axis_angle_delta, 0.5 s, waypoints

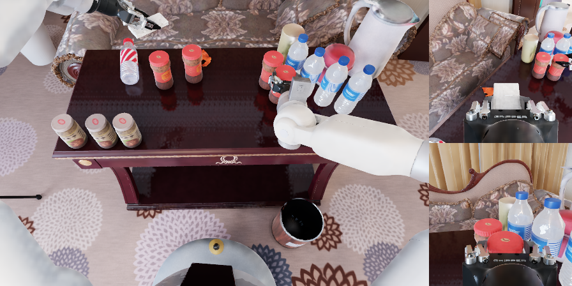R 711 -199 129, 94 -6 -34, -7 -100 -1, 67. L 720 205 291, 47 -57 -67, -77 -63 0, 50. Camera 74 -1 764, 49 3 -87, 5 -100 0

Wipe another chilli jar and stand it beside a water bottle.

right position: 0.1 -1.2 -0.4; rotation: -0.56 0.20 -0.81 1.7; gripper: 2.7
left position: 0.0 0.4 0.1; rotation: 0.82 -0.04 0.57 0.4; gripper: 0.7
